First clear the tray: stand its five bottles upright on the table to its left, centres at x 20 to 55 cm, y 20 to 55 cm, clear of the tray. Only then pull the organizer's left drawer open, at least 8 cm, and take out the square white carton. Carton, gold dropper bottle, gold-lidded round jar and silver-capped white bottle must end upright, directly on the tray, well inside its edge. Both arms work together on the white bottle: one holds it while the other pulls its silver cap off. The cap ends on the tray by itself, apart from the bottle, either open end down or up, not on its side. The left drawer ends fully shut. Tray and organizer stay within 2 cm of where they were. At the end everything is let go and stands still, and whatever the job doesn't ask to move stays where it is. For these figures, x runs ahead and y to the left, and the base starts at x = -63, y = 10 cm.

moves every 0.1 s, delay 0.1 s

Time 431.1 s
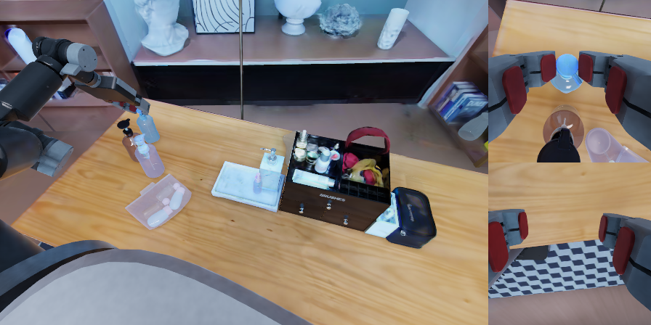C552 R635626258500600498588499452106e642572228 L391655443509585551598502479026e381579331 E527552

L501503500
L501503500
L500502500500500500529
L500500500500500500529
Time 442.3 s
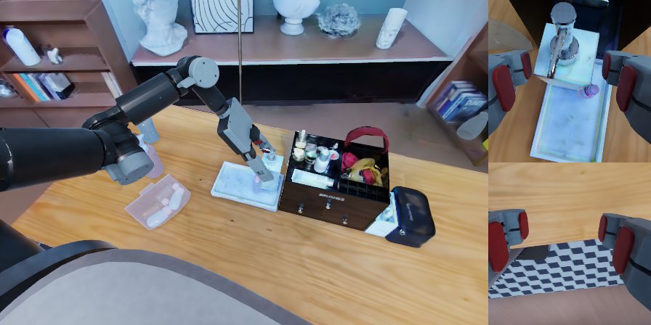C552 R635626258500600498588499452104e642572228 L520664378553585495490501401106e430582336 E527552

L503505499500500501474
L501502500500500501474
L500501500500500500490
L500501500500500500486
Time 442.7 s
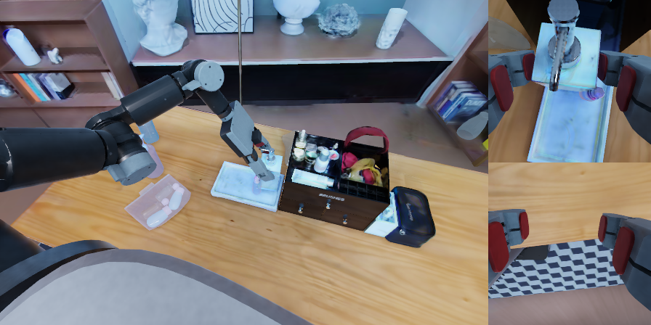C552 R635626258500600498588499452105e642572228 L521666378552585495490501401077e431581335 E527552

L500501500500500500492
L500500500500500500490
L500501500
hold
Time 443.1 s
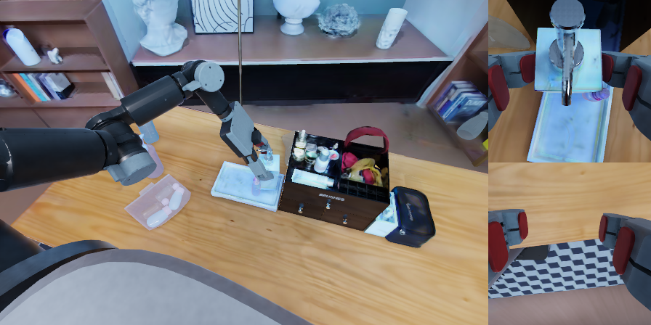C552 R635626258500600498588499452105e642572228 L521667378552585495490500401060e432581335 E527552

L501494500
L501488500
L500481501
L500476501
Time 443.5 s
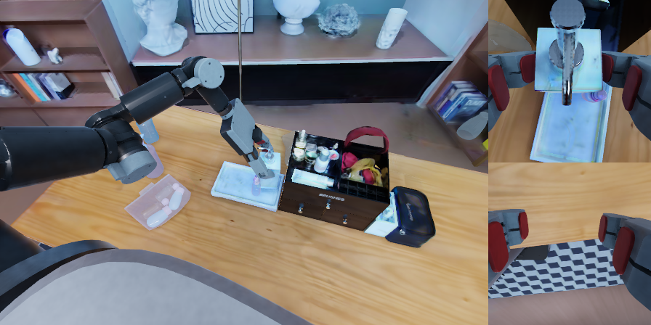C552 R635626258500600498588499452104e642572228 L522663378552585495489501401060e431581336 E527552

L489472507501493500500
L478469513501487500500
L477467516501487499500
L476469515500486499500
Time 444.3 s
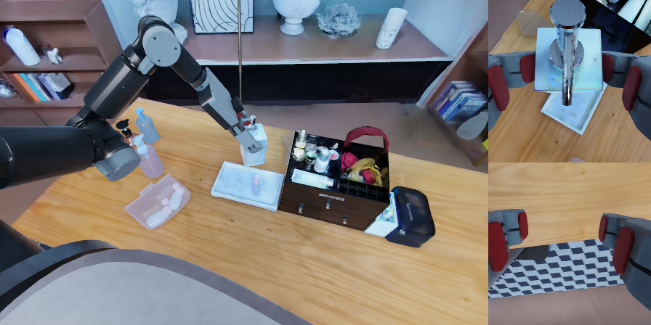C552 R635626258500600498588499452105e642572228 L505637387551585513523501403060e420582337 E527552

L488482508500493500500
L498496503
hold
hold
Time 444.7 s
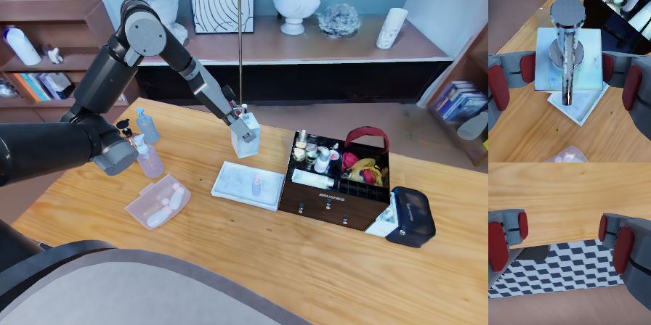C552 R635626258500600498588499452105e642572228 L500631391549586518533501406060e418580338 E527552

hold
hold
hold
hold
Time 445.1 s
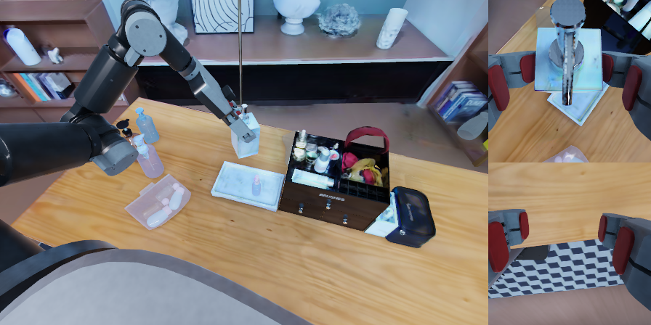C552 R635626258500600498588499452105e642572228 L500631391548586518533501406060e418580338 E527552

hold
hold
hold
hold
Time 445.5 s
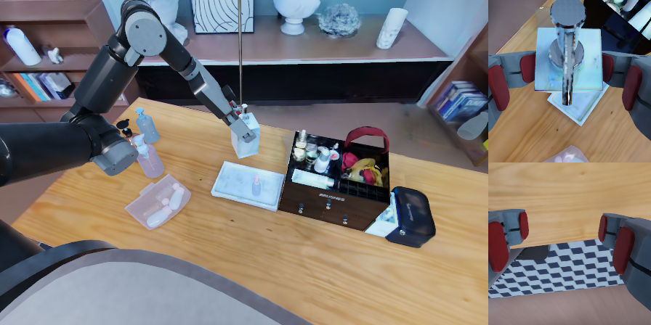C552 R635626258500600498588499452105e642572228 L500631391548586518533501406060e418580338 E527552

hold
hold
hold
hold
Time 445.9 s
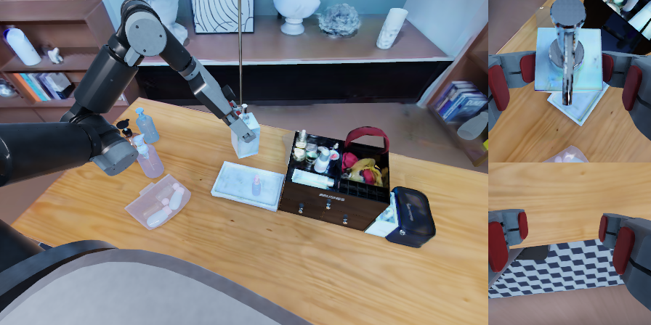C552 R635626258500600498588499452105e642572228 L500631391548586518533501406060e418580338 E527552

hold
hold
hold
hold
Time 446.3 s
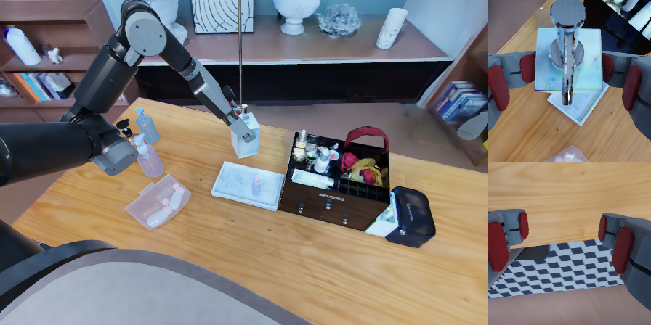C552 R635626258500600498588499452104e642572228 L500631391549586518533501406060e418580338 E527552

hold
hold
hold
hold
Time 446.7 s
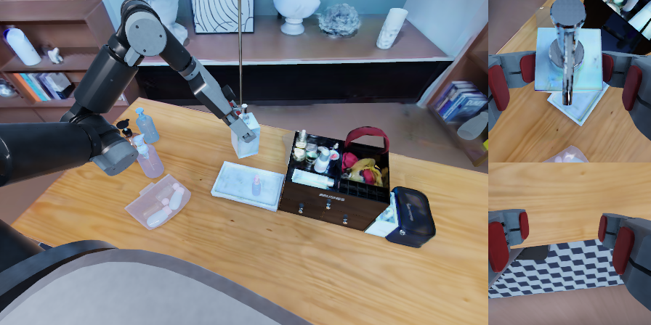C552 R635626258500600498588499452105e642572228 L500631391549586518533501406060e418580338 E527552

hold
hold
hold
hold
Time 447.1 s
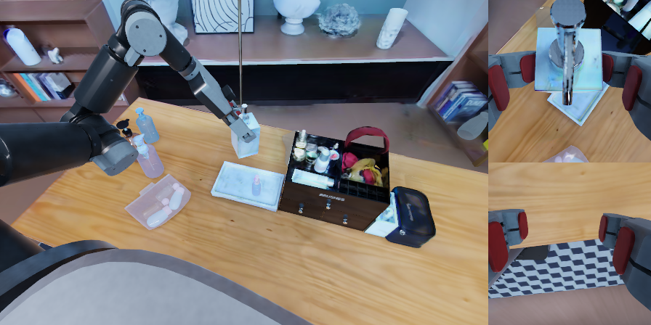C552 R635626258500600498588499452105e642572228 L500631391549586518533501406060e418580338 E527552

hold
hold
hold
hold
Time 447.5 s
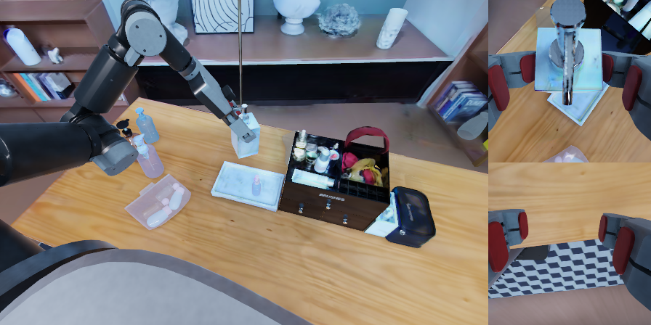C552 R635626258500600498588499452105e642572228 L500631391549586518533501406060e418580338 E527552

hold
L496501508500497499500e498504498
L484506531500489497500e495509496
L465514556500480495500e491514493
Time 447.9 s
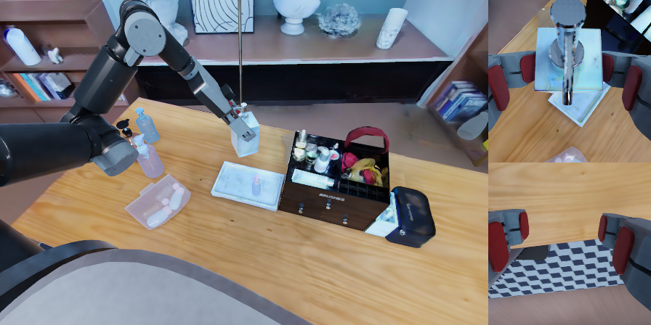C552 R635626258500600498588499452105e642572228 L499631394549585520537500407060e418581338 E527552

L441524572500472495500e489519490
L416538575499468497500e488521488
L396548566498467500500e487521486
L387553547498469502500e488520485
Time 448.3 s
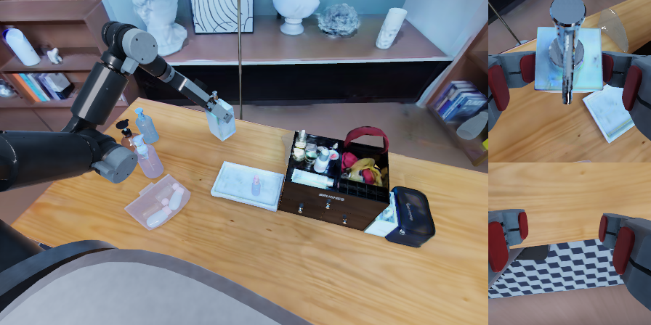C552 R635626258500600498588499452105e642572228 L470643424541582540572498431060e413589334 E527552

L392553527498474504500e489519485
L412544512498480504500e492514488
L447528502498488503500e496508493
L480510500499496501500e498503497
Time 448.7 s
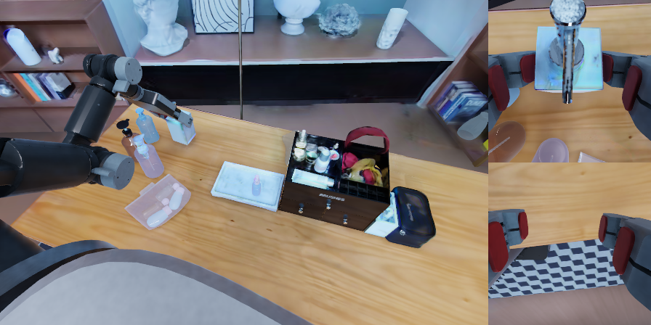C552 R635626258500600498588499452105e642572228 L428663435520585549592501460060e409595328 E527552

L497502500
hold
hold
hold
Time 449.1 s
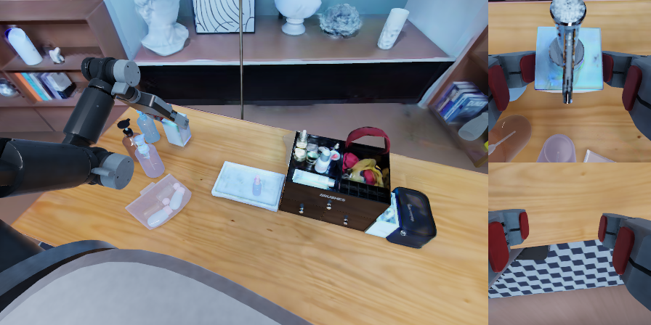C552 R635626258500600498588499452105e642572228 L426665435519585548592501462060e409596328 E527552

hold
hold
hold
hold
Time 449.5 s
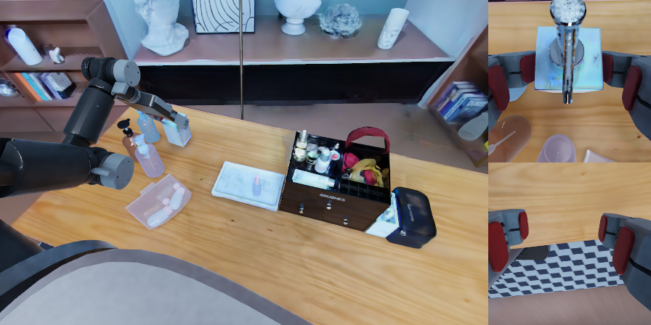C552 R635626258500600498588499452105e642572228 L426665435519585548592501462060e409596328 E527552

hold
hold
hold
hold
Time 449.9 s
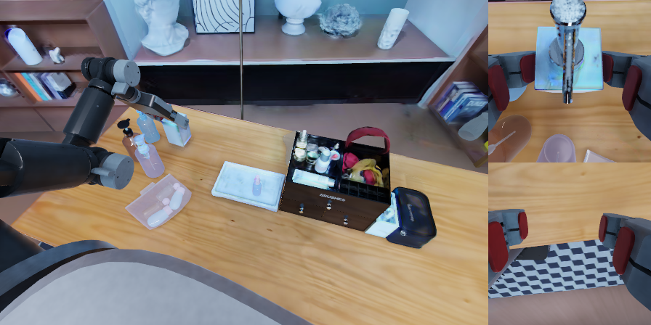C552 R635626258500600498588499452105e642572228 L426665435519585548592501462060e409596328 E527552

hold
hold
hold
hold
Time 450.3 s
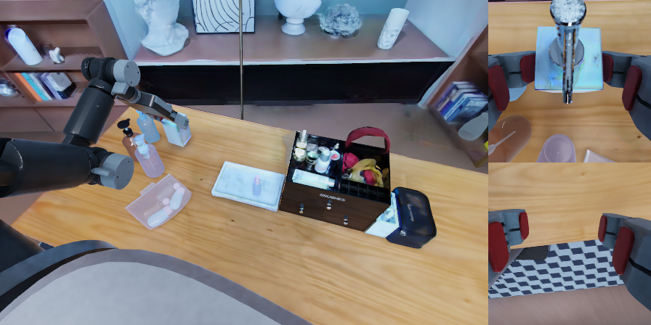C552 R635626258500600498588499452104e642572228 L426665435519585548592501462060e409596328 E527552

hold
hold
hold
hold
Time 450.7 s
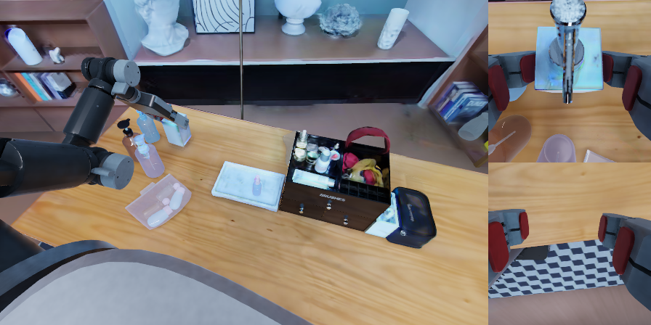C552 R635626258500600498588499452105e642572228 L426665435519585548592501462060e409596328 E527552

hold
hold
L500503499
L501507499
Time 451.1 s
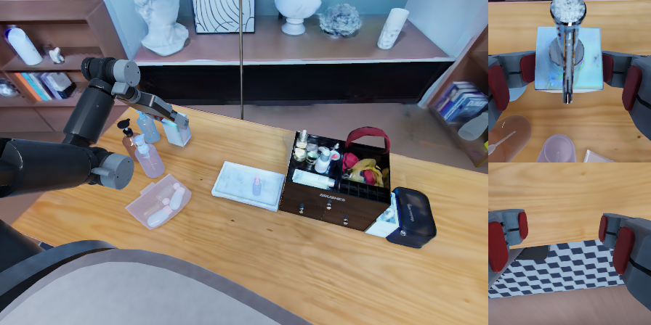C552 R635626258500600498588499452105e642572228 L425665435519585549592501462060e409596328 E527552

L501509499
L500509498
L500506499
L500504499
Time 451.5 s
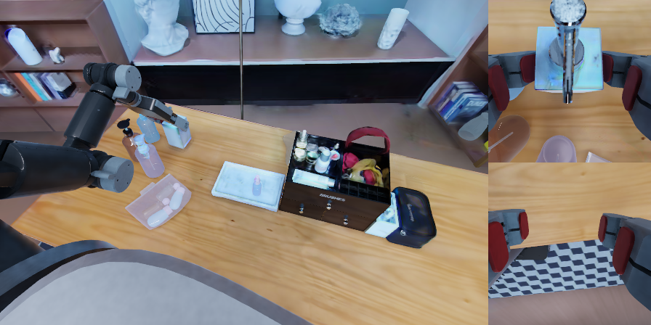C552 R635626258500600498588499452104e642572228 L425668435519585549592501462060e409597327 E527552

L500504500
L501504500
L501502499500499500540
L500500499500499500540
